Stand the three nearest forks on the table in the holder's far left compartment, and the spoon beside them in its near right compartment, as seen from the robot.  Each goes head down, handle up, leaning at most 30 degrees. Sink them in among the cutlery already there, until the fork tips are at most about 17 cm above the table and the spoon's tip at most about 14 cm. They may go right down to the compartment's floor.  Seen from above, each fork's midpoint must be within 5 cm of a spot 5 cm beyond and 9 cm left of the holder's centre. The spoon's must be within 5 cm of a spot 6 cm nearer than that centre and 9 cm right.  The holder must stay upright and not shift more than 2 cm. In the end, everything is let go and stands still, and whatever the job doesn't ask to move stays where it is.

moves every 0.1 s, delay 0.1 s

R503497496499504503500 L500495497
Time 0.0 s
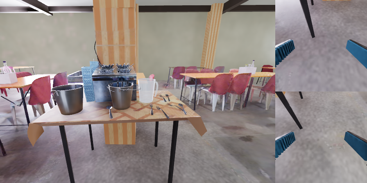C516 R609687377504567574600499495091e611646251 L396696370499565576600503499092e391649242 E500515

R505489495500507506500 L500488495
R506488494500507507500e512498498 L501486494499500500500
R503491496500505505500e518497500 L501490496
R505491496500505504500 L500491497
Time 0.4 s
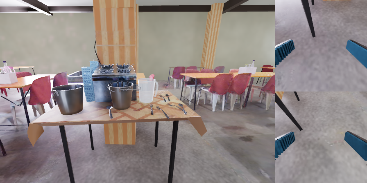C516 R612684375506568573599507485092e612646250 L395692368498566575600503500092e390649241 E500515

R505489495500507506500 L500488495
R505489493499508507500 L501486494499500500500
R503491496500505505500 L500490496
R503491497500505505500 L500490497
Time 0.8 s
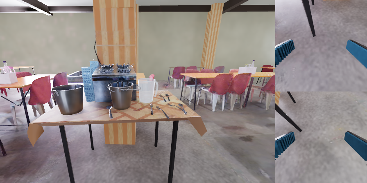C516 R615682371508570571596515475092e613646249 L395688366498567574600503500092e389648240 E500515

R505490495500507507500 L500488495
R506488494500508507500 L501487494499500499500
R503491496500505505500 L500490496
R503491496500505505500 L500490496
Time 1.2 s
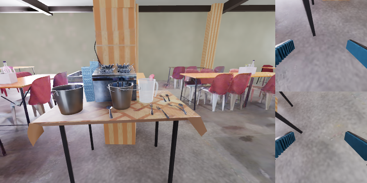C516 R617679368509571569591523465092e611646248 L395684363499568573600502500092e388648239 E500515

R505489495500508506500 L500487495
R506489494500509506500 L500486494
R503491496501505504500 L500490496499500500500
R503490496501505505500 L501491496
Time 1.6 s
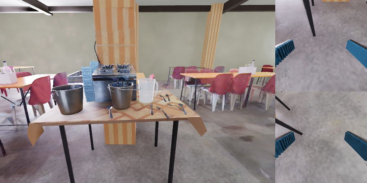C516 R620677365511573568585529455092e609647248 L395680361499569573600502500092e388648239 E500515

R505489495500508507500 L501487496
R506489494500508507500 L500486494
R503491497501505504500 L500490496
R503491496501506504500 L500491496499500500500
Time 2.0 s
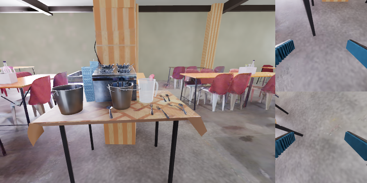C516 R622675361512575565576535446092e607647248 L396676359499569572600502499092e388648239 E500515

R505489494500508506500 L500488495
R506488494500508507500e499500505 L500486495
R504490497501505505500 L500490496
R504491497501506504500 L500490496499500500500
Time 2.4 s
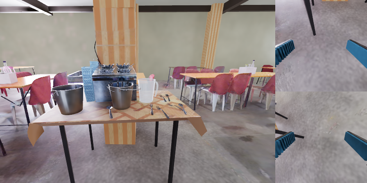C516 R624672358513576564567541438091e606647248 L396672356499570571600502499092e387648239 E500515

R505490495500508505500 L500487495
R506488494500508506500 L500486495
R504490497501506505500 L500490496
R504491497501506505500 L500490496499500500500
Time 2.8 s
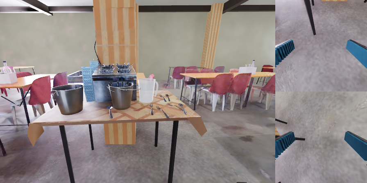C516 R627669354514578561556545431091e604647250 L396668354499571570600502499092e387648241 E500515

R505490494501508505500 L500488495
R506488494501509506500 L500486494
R504491497501506504500 L500490496
R504491497501505504500 L500490496500500500500
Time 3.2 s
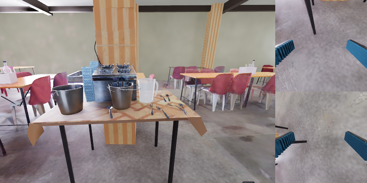C516 R629667351515579560544549425091e602647251 L396664351499572569600502499092e387648242 E500515

R505489494501508506500 L500487495499500499500
R506488493501509506500 L500486494
R504491497500506504500 L500490496
R504491497501506504500 L500491496
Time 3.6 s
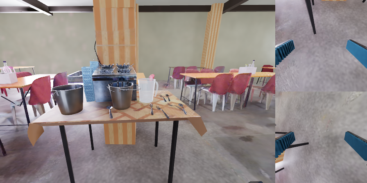C516 R632664348516580558532551420091e601646253 L396659349500573569600501499092e388648244 E500515

R506489495501508505500 L500488495499500500500e509485494
R506487494501509506500 L500485494e509480493
R504489496501506504500 L500488496
R504489496501506504500 L500489495
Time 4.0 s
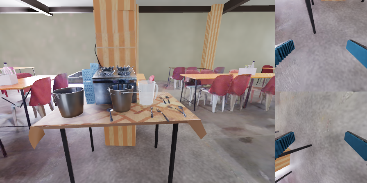C515 R635659341518581556517554417091e598639248 L397654346501574568600501497092e388641241 E500515

R505489495501508505500 L500487494
R506487494501509506500 L500485494499499500500
R504489496501506504500 L500489496
R505489496501506503500 L500488496
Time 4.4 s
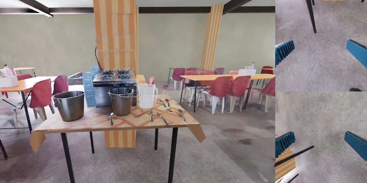C516 R637668345517582555505555416091e597645253 L397662346499574567600502500092e391647239 E500515

R506489495501508505500 L499486494500500500500
R506487494501509506500 L499485493
R504489497501506504500 L500489496499500500500
R504490497501506503500 L500489496
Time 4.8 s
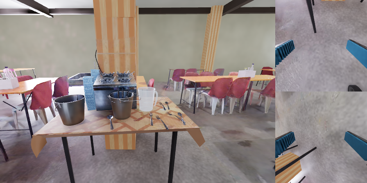C516 R640671340518583553491555417091e595644249 L396663342500575566600502499092e391645234 E500515

R506489495501509505500 L500486495
R507487494501509505500 L500485493499500499500
R505489497501506503500 L500488495
R505489497501507504500 L500488496e507485494
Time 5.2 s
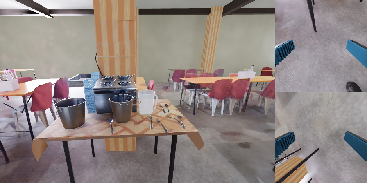C516 R641677336518584551479554418091e593646247 L395668336499576565600501500092e391647228 E500515

R506489495501509505500 L500487495e508483492
R507487494501509505500 L500485494499500500500
R504489497501506503500 L499489496
R504489497502506503500 L500489496
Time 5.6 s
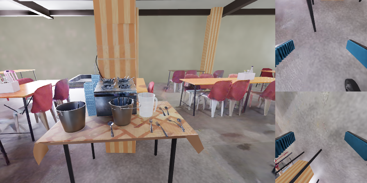C515 R645680333519586548465551422091e592645247 L397669336500577564600501499092e394645227 E500515

R506489495502509505500 L500487494
R507487494501510505500 L500484493499499500500
R505489498501506503500 L499488496
R505489498501506503500 L500489496
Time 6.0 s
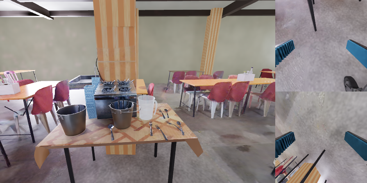C515 R647685329519587546452549427091e590646246 L397672333499577563600501499092e394646223 E500515

R507489495501509504500 L500487494
R507487494501510505500 L500485494499500500500
R505489498502507503500 L499489496
R505490498502507503500 L499489496
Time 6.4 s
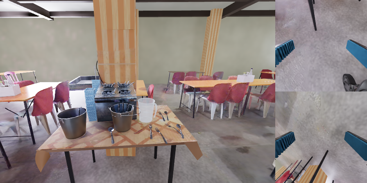C515 R646691322520588543440546434091e585648242 L393677329500578562600501499092e390648218 E500515

R506489495501509504500 L500487494
R508487494501509505500 L500485494499500499500
R505489498501506503500 L500488496
R505489498502507503500 L500488496
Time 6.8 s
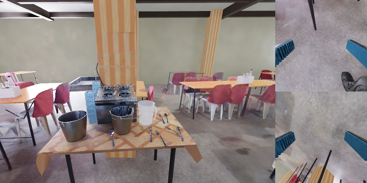C516 R647693320520589541430542443091e582646245 L392677329500579562600501498092e389645218 E500515

R507489496502509504500 L500487495
R508487495501510504500 L499485494
R505489498501507503500 L499489496499500500500
R505489498502507503500 L500489496
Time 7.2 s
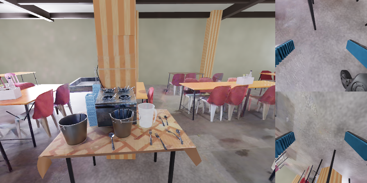C516 R655697321520590539422538451091e588647248 L397680327500579561600500500092e395645215 E500515

R507489495502509504500 L500487495
R508488495501510504500 L500485493
R506490498501507502500 L499488496
R506489498501507502500 L499489496499500500500
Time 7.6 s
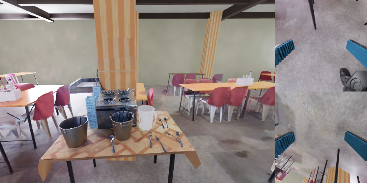C515 R657694314520591537413534464091e587641247 L397675326501580560600500498092e394638214 E500515

R507489496502509504500 L500487495
R508487495502510504500 L500485494
R505490498501507503500 L499489496
R505490498501507502500 L499489496499499500500
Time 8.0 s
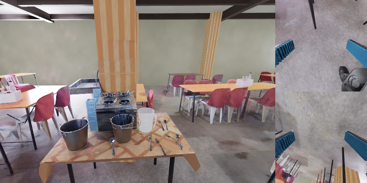C516 R661704311520592535408530474091e589647247 L399683320500580559600500499092e397643208 E500515

R508489496502509503500 L500487494
R508487495502510504500 L500484494
R506489498501507503500 L499489496499500500500
R506490498501507502460 L499489496
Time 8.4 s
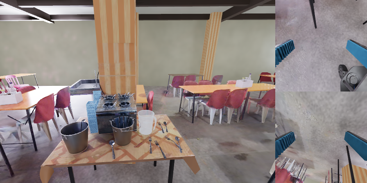C516 R662706308520592533404525487091e587646249 L397684319500581558600501499092e395642208 E500515

R508489496501510503460 L500487495
R508487495501510503460 L500485494
R506489498502507502472 L499489496
R506490497502507502485 L499489496499500500500
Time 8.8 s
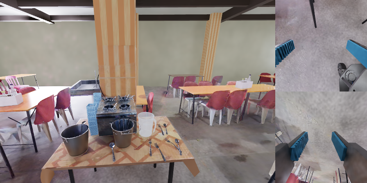C516 R664710304519593530402520500039e588647249 L398687316500582558600500499092e395642204 E500515

R508490496501509503495 L499487495
R509487495501511504500 L500484494
R506489498501507502500 L500489496
R506490498501507502500 L499489496499500500500
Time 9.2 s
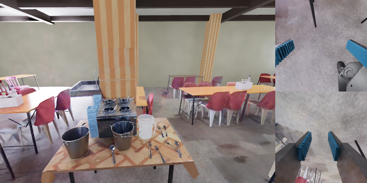C516 R665712297519594528402516514030e587646248 L396687314501582557600500497092e392640202 E500515

R508490496502510503500 L499487495
R509487495502511503500 L500484494
R507490498501507502500e507489495 L500489496
R507490498501507502500e508490493 L499489496499500500500e495486497
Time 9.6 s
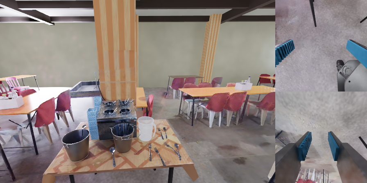C515 R670713301518595527404511525030e592645253 L398687310500583556600500500092e397637199 E500515

R508490494501509502500 L499487495e495483497
R509488494501510502500 L499485494
R506490498501507502500 L500489496
R506490498501507502500e508489494 L500489496499499500500
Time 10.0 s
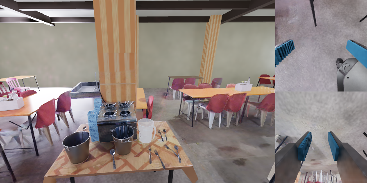C516 R670718294518595524408508539030e591647250 L396691309501584555600500498092e392638198 E500515

R508489497502510502500e510487492 L499487495
R510488494501510502500 L499485494
R507490497501507502500 L499489496
R507490498501508502500 L499489496499500500500e495486498
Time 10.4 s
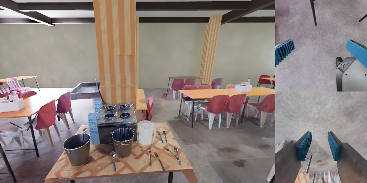C515 R674718298517596523413504549030e596645254 L397689308500584554600500500092e396634198 E500515

R508490496501510502500e509487493 L500487495e494483498
R509487495502510502500e511485489 L500485495
R506491496501506502500 L499489496
R504494502 L499493499
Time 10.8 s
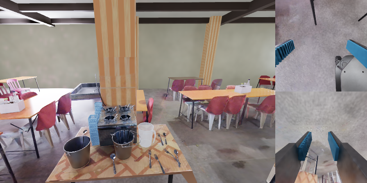C516 R673720289517596521421501562030e595646247 L394690304501585553600500498092e389633194 E500515

R502497504 L499497501e505500502
R501497504 L499498501e518501501
R501496504 L500498501
R501497504 L499498501
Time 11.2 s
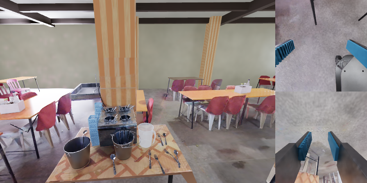C515 R675722289516597520422500563030e597647248 L395692305501585553600501498092e390635196 E500515

R501498503 L499498501
R501499502
hold
hold
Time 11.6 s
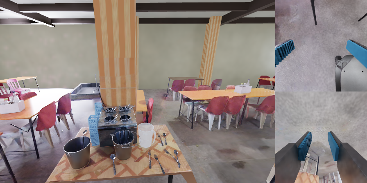C515 R675722289517597520422500563030e597647248 L395692305501585553600500498092e389635196 E500515

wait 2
R502499495500501500500e500500496
R508499481500503500500e504502487
R516498464500506500500e510503474
R524495447500509501500e516503461
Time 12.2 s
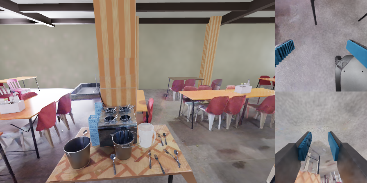C515 R677721285517596521424499565030e599647244 L395692306501585553600500498092e390635196 E500515

R530488435500510500500e522500451
R535478427501510499500e525496442
R537467425501509499500e528489435
R538455428501507498500e531481431
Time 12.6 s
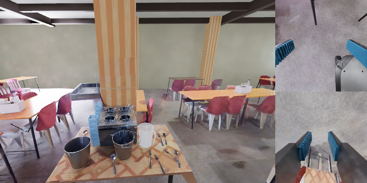C515 R689715257520596520435498576030e607646223 L395692306501585553600500498092e390635196 E500515

R535444435501504497500e532472430
R530436445500501497500e532462431
R523431458499498498500e533454436
R514430471499495499500e532448444
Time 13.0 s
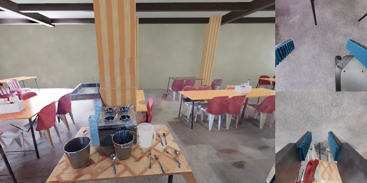C515 R702691232524595520439499579030e620634195 L395692306501585553600500498092e390635196 E500515

R504434482498493500500e529445452
R495441491497491502500e527444462
R489449497496491503500e525446471
R485458500495491504500e521451479
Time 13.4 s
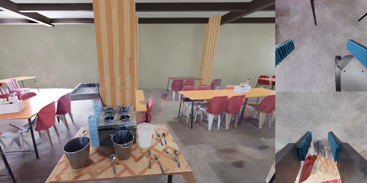C515 R703664226521596520431500573030e631612176 L395692306501585553600500498092e390635196 E500515

R483469502495492504500e518459487
R486478502496494503500e513470492
R492488501497496502500e508482496
R497495500e504492499
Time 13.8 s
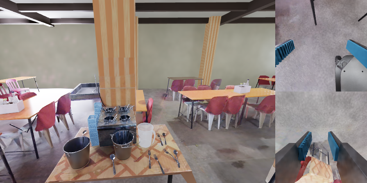C515 R697652227514598516424500565030e638597170 L395692306501585553600500498092e390635196 E500515

hold
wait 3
B504503506
B509505512
B513508517
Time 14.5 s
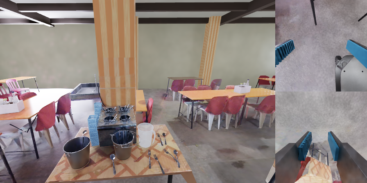C515 R697651227514598516424500565030e638596170 L395692305501585553600500498092e389635196 E500515

B516510520
B517511521
B518512521
B518512521
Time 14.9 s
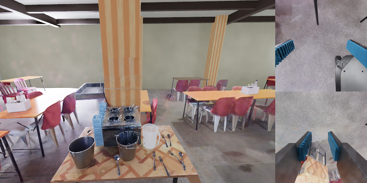C516 R695653223514598516423500564030e637597165 L393693299500585553600500499092e388636189 E500515

B518512521
B518512522
B518511522
B518511522
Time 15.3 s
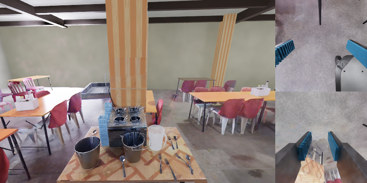C516 R699651229514598516423500564030e641595172 L397691306501585553600500499092e392634197 E500515

B518511522
B518512522
B518512522
B518512521
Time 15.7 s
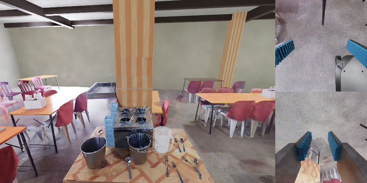C516 R697652230513598516423500563030e640596172 L394692304500585553600500500092e390635194 E500515

B518512522
B518511521
B518511522
B518511522
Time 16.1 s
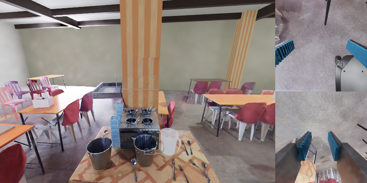C515 R695653233513598516423500564030e638597175 L392693308500585553600500500092e388636198 E500515

B518511522
B518512522
B519512522
B519512521
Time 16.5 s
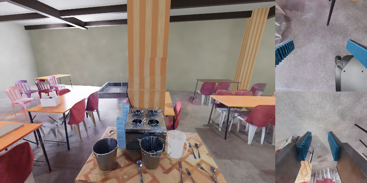C516 R701651230514598516423500564030e644595172 L399691306500585553600500499092e395634196 E500515

B519511521
B518511521
B518511522
B518511522
